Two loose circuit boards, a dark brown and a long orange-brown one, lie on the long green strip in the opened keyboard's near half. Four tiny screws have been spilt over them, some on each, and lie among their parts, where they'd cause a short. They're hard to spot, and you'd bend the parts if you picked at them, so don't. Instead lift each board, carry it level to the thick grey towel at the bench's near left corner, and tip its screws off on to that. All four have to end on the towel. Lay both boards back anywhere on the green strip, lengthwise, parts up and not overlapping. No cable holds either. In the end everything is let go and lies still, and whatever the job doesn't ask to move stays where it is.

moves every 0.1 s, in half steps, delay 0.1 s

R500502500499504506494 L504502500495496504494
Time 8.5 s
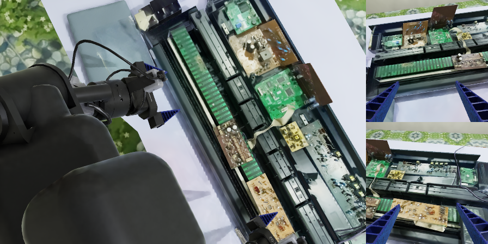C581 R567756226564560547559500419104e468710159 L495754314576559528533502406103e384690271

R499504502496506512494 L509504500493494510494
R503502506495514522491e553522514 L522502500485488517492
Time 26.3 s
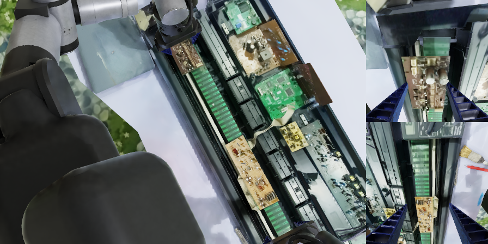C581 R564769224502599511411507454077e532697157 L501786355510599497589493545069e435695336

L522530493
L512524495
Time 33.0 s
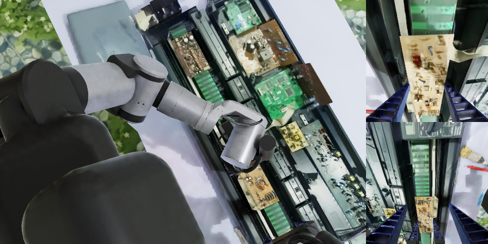C581 R564769224502599511411507454077e532697157 L548793268515598489587492549062e477706302

L500496500
L497492501
L492480507498500504490
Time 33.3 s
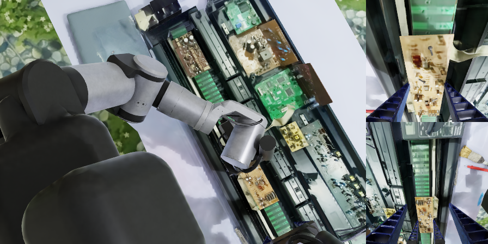C581 R564769224502599511411507454077e532697157 L547793268515598489587492549062e477706303

L487470511496500507490
L470466527495502506490e486488549
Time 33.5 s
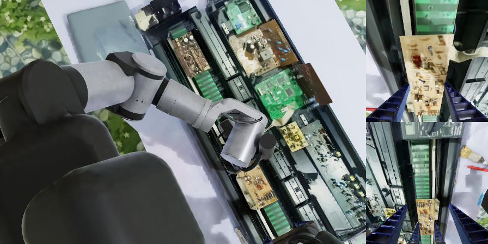C581 R564769224502599511411507454077e532697157 L546791269513598488587494549062e477706305

L455466540495506506490e471490564
L432478562497510505490
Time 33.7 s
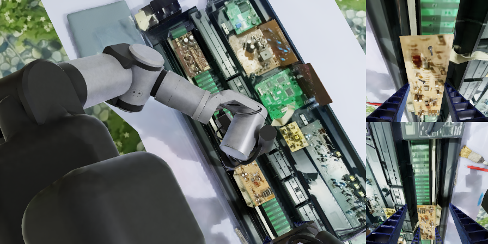C581 R564769224502599511411507454077e532697157 L542788272510598486588498548062e475705310

L419486564496512503490
L408496576499512502490
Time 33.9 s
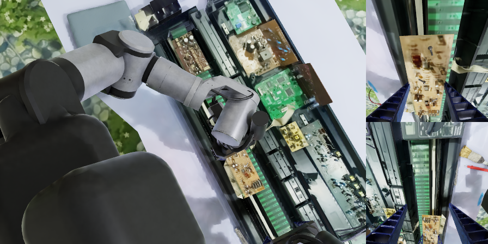C581 R564769224502599511411507454077e532697157 L535786279508599485589500545062e469704317

L406498573498514499490
L405498575498514499490
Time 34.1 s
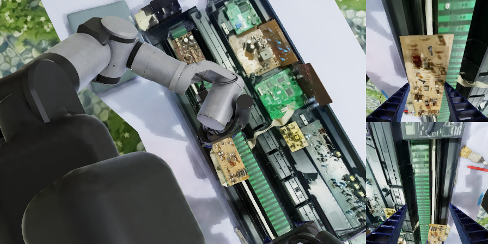C581 R564769224502599511411507454077e532697157 L525785287507599484591500541062e460703324

L404498576500514500490e403482544
L406498577500512500490e403478535
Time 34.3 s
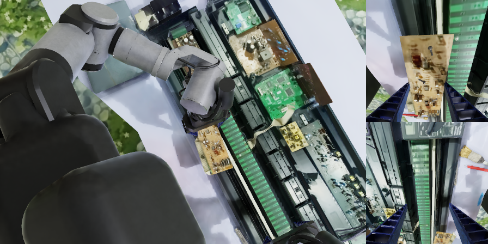C581 R564769224502599511411507454077e532697157 L515785295506599484593500536062e450701330

L404500576498512499490
L406498577500512500490
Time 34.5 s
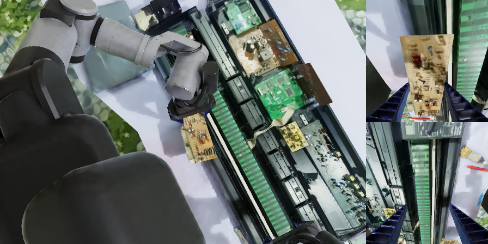C581 R564769224502599511411507454077e532697157 L506785303505598483595500531062e441698334

L405498579500512500490
L405500579500512500490
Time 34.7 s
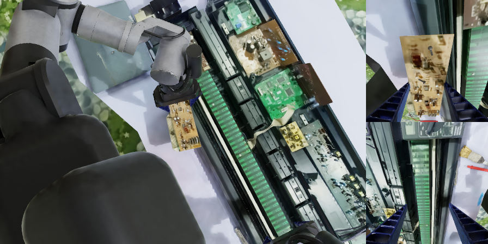C581 R564769224502599511411507454077e532697157 L496785311505598483596500526062e432693338

L404500581500512500490
L404500581500512500490
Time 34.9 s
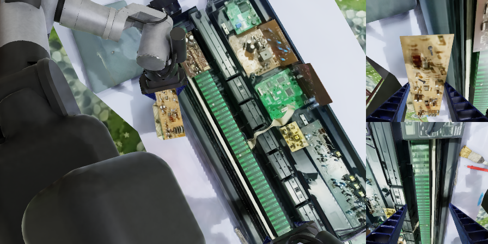C581 R564769224502599511411507454077e532697157 L486785319504598483598500521062e425687340

L402502584502512501490e441452505
L400502583501512503490e448458500
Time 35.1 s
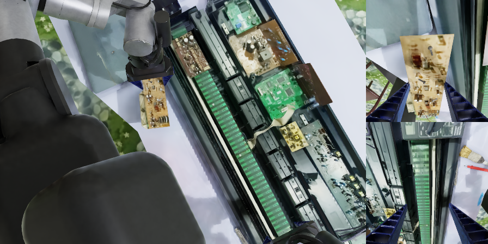C581 R564769224502599511411507454077e532697157 L476785327504598482599499516062e419681342

L402500584499510502490
L402500589502510501490
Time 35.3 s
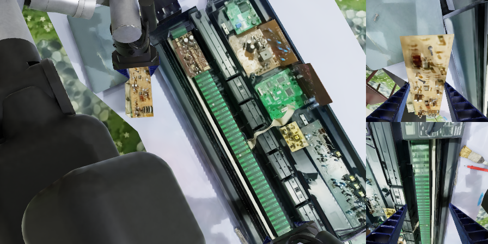C581 R564769224502599511411507454077e532697157 L467785335502598482599500511062e414676342

L400502588502510501490
L402502584502510501490
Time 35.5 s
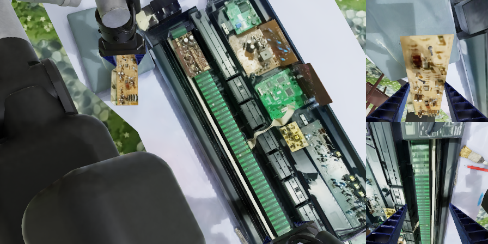C581 R564769224502599511411507454077e532697157 L457785343502598481600499506062e410672342

L400502588504510502490
L409502579502508505490
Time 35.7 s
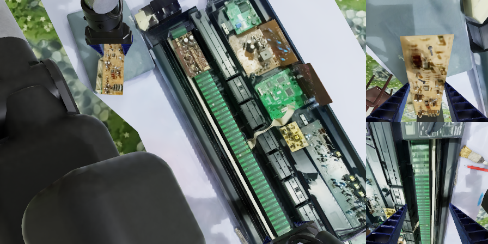C581 R564769224502599511411507454077e532697157 L447785352501598482600499501062e408670342

L418502570500506509490
L448502548499504515490
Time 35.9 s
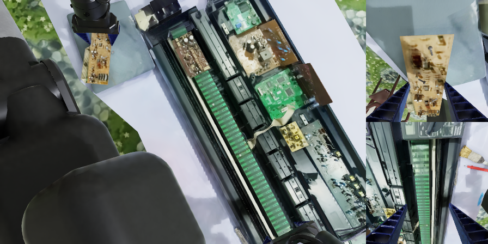C581 R564769224502599511411507454077e532697157 L438785359498598482600502497062e408670342

L470504532498502521490
L491506513495502527490
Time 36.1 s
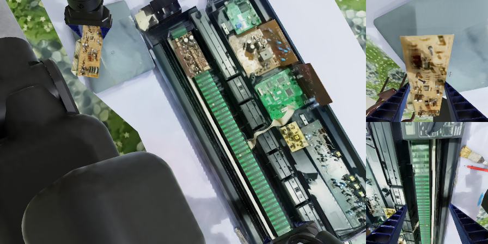C581 R564769224502599511411507454077e532697157 L432785364491598481600509495062e411672342

L497508505495500531490
L506508501495500531490
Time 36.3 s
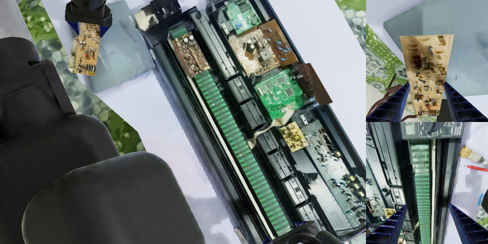C581 R564769224502599511411507454077e532697157 L431786365480596480598519494062e416675343

L504506500495498531490
L504504502498498530490
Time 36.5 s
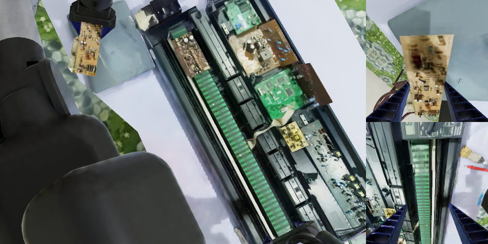C581 R564769224502599511411507454077e532697157 L430787364469592478595531494062e423680344

L504502502500500530490
L505494503510502519490
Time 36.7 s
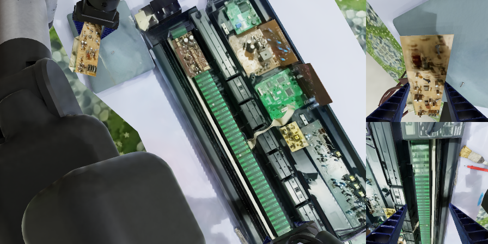C581 R564769224502599511411507454077e532697157 L430787364458588477591541494062e430683344

L506488501521504511490
L502476501534512500490
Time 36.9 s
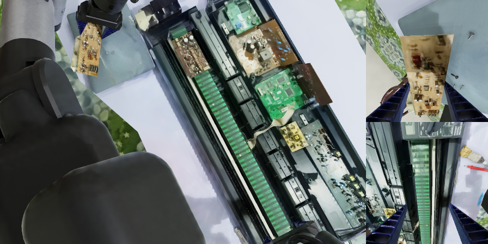C581 R564769224502599511411507454077e532697157 L431786365453586482588547497062e431683344

L503472495540516492490
L503466490544518489490e426438504
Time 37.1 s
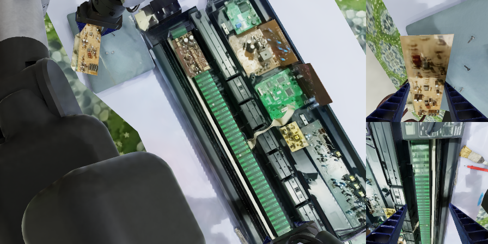C581 R564769224502599511411507454077e532697157 L431783366453588497588547501062e425678345

L507468486542518488490e443452497
L507470486537514490490
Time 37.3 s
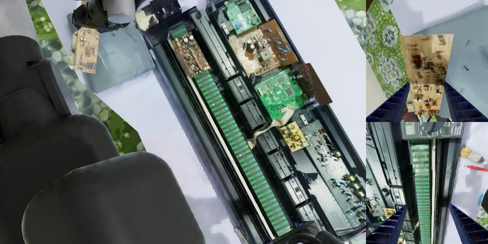C581 R564769224502599511411507454077e532697157 L431780367456589515590544505062e418672346

L504474488533512492490
L501482489523510494490
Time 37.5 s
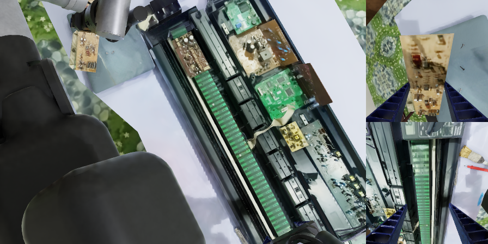C581 R564769224502599511411507454077e532697157 L432777366460587530592539507062e414668345

L498490490513506496490
L499494497505502498490
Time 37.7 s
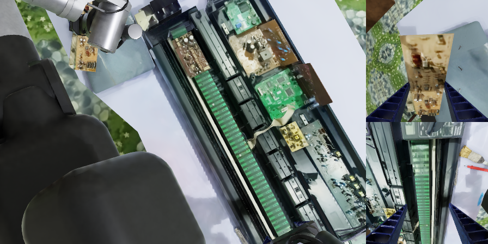C581 R564769224502599511411507454077e532697157 L432775366463585537593537507062e413668345

hold
hold
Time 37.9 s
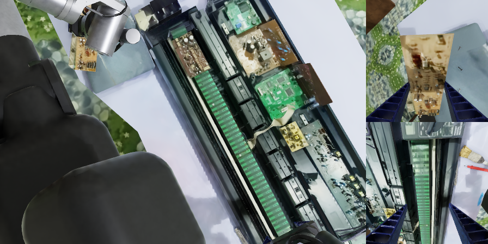C581 R564769224502599511411507454077e532697157 L432775365464585539593536507062e412667345

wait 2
L506502497497498496490
L513506493493494492490
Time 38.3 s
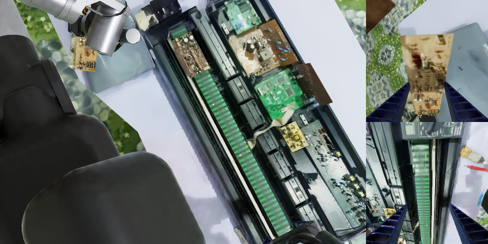C581 R564769224502599511411507454077e532697157 L432775365464585538593536507062e412667345

L526510484487486482490
L535512480482478475490
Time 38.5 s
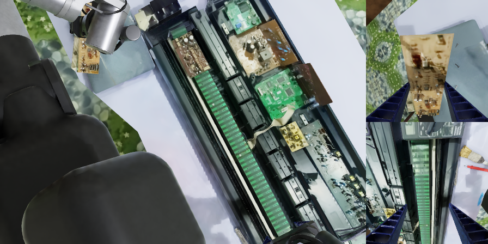C581 R564769224502599511411507454077e532697157 L434776363467588534594532508062e412666345

L548516477476472467490
L556518475474470464490
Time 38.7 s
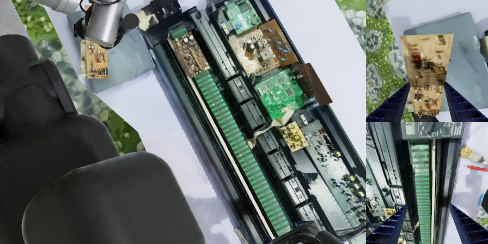C581 R564769224502599511411507454077e532697157 L439777360474594523596523514062e411664345

L562516471476472467490
L567516467479476471490
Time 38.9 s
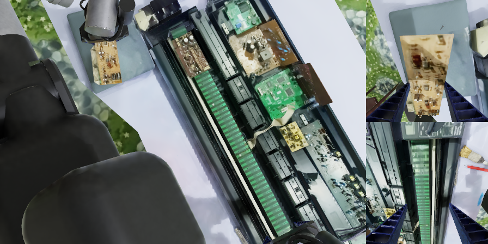C581 R564769224502599511411507454077e532697157 L445779357485598512597513523062e411662345

L582514455483482476490
L589512449487486482490
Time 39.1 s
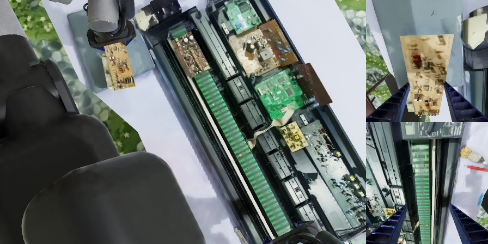C581 R564769224502599511411507454077e532697157 L452781353493600504595505530062e410664345

L606508443490490488490
L612506441494492490490e533576488
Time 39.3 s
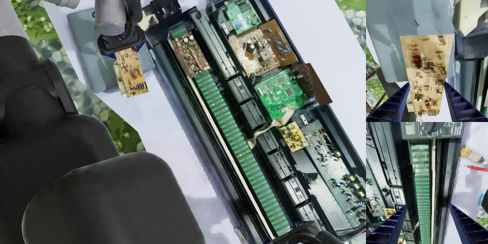C581 R564769224502599511411507454077e532697157 L461782347498600499594502534062e412669344

L614504437494494490490e541576485
L612504436494494490490
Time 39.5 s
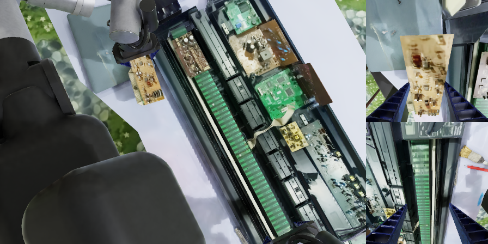C581 R564769224502599511411507454077e532697157 L472782341501600497593500537062e416676343

L613504439494496490490
L608506439493496492490
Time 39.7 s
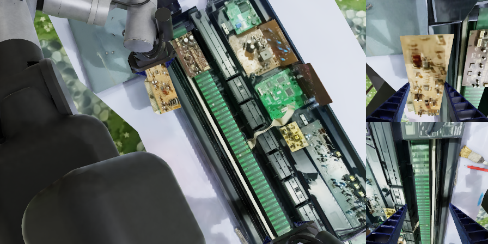C581 R564769224502599511411507454077e532697157 L484783335505600495592497538062e421683341

L609506442495494493490
L608506439495494493490
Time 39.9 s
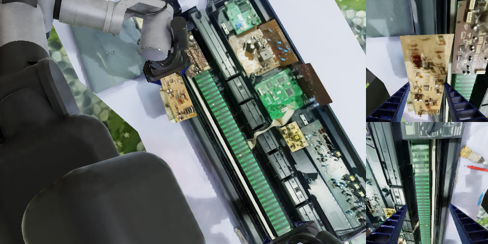C581 R564769224502599511411507454077e532697157 L494783328508599493592496540062e427689340

L606506440495494493490
L604506443495494493490
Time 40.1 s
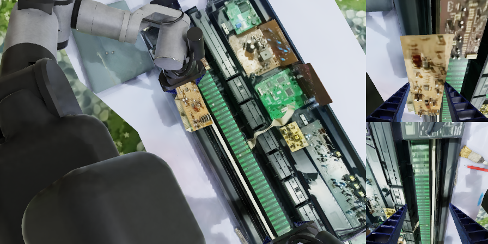C581 R564769224502599511411507454077e532697157 L505784322510599491591494542062e435694337

L590514452494496495490e569542459
L575522460496496495490e561536457
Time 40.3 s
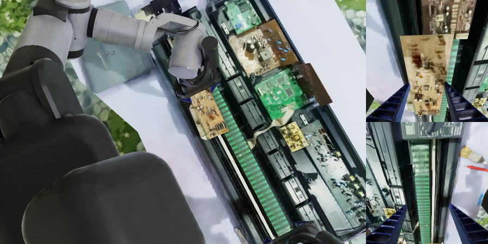C581 R564769224502599511411507454078e532697157 L515785316513599490590493544062e442698334

L551530475
L535532484
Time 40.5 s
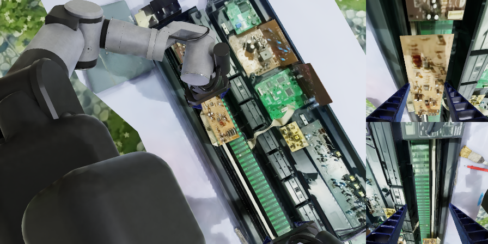C581 R564769224502599511411507454078e532697157 L522787313515598488589492545062e448702330

L517530493
L511524497
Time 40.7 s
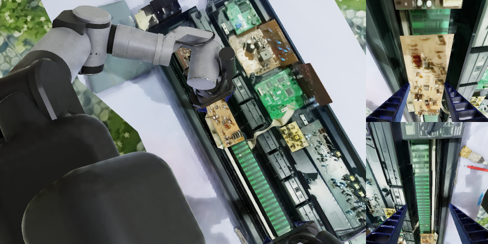C581 R564769224502599511411507454078e532697157 L525790312515598488589492545062e451703328

L504516500
L503508499
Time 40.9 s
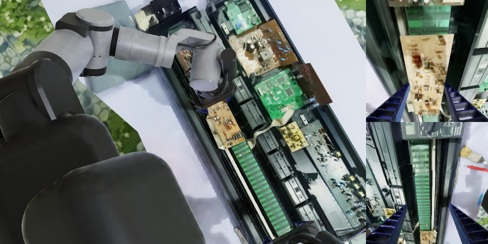C581 R564769224502599511411507454078e532697157 L526792312515598488589492545062e452703327

L501504498500500500516
L501504498500500500516
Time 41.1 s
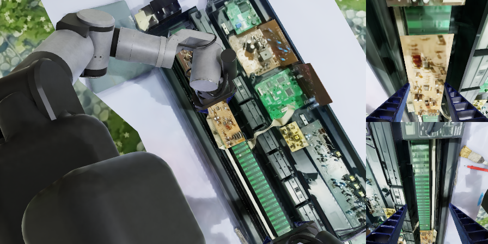C581 R564769224502599511411507454078e532697157 L526793312515598489589492545062e452704327

L501504498500500500515
hold
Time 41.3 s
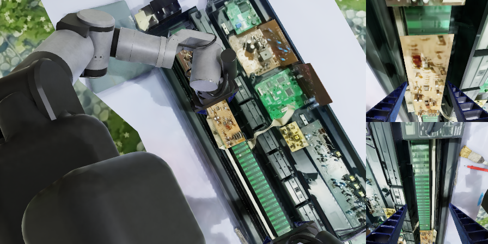C581 R564769224502599511411507454078e532697157 L526793312515598489589492546076e452704327

hold
hold
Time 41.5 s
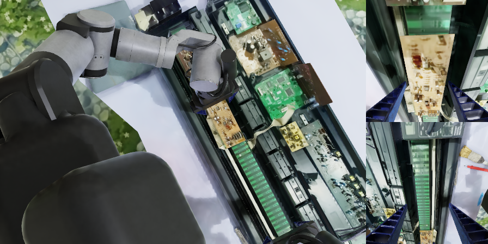C581 R564769224502599511411507454078e532697157 L526793312515598489589492545077e452704326

L500494500
L500490500
L499472502
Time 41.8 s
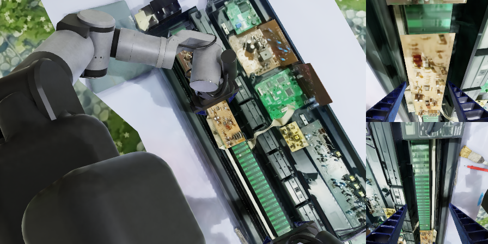C581 R564769224502599511411507454078e532697157 L526793311515598488589492545077e452704327

L499456502
L502438501
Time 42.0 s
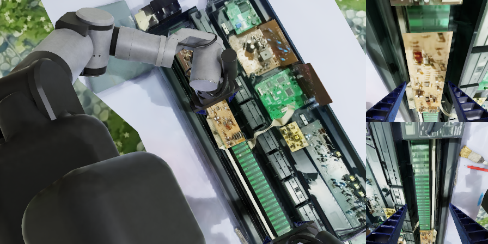C581 R564769224502599511411507454078e532697157 L525790311514598489589492545077e452703328

L502426501
L504426502
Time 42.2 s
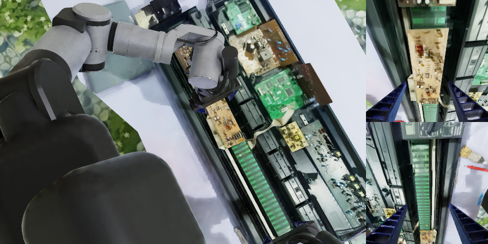C581 R564769224502599511411507454078e532697157 L525784311514598488589493545077e451701330

L504434500
L503454499
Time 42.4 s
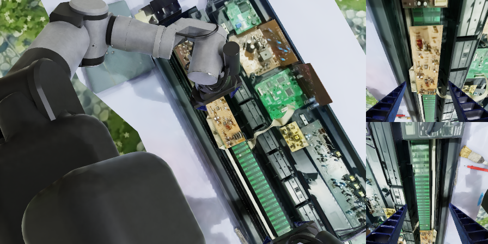C581 R564769224502599511411507454078e532697157 L525777311514598488589493545077e450699332

L504468502
L501484503
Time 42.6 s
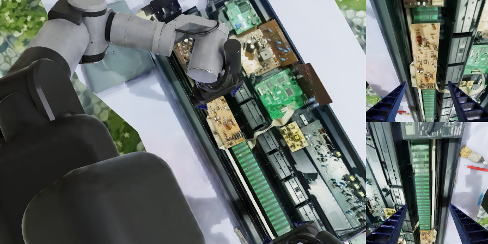C581 R564769224502599511411507454078e532697157 L525773311514598488589492545077e450698333

L501492503e498504495
Le498506495
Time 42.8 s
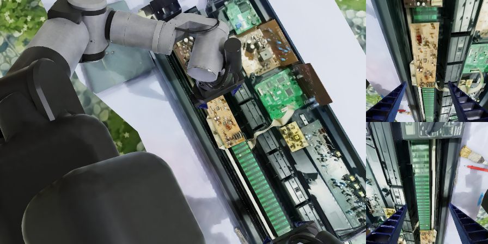C581 R564769224502599511411507454078e532697157 L526771312515598489589492545077e450698333

hold
hold
